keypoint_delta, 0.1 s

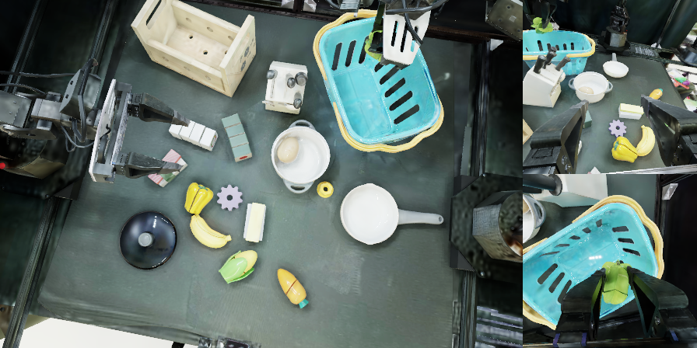R 193 512 336, -16 97 20, 21 -17 96, 26. L -128 495 145, 96 24 -10, -5 -20 -98, 68. Camera 699, 0 98 20, 100 0 0

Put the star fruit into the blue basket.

R499533500501499506501500497 L500500500500500500500500500
